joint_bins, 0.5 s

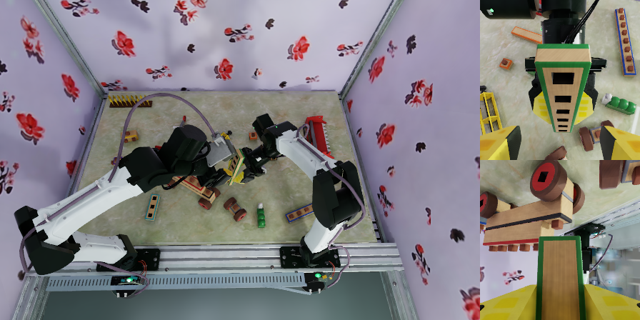R joints 24 99 75 -61 -55 90, 238 -47 160, -30 76 -58, -91 -41 -7, 31. L joints -54 78 79 -43 5 11, 218 -18 273, 36 -65 -67, -90 -42 -9, 57. Camera -121 -44 912, 48 -3 -88, -2 -100 2

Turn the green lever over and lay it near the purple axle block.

128 128 127 128 128 129 0 128 134 118 147 130 127 158
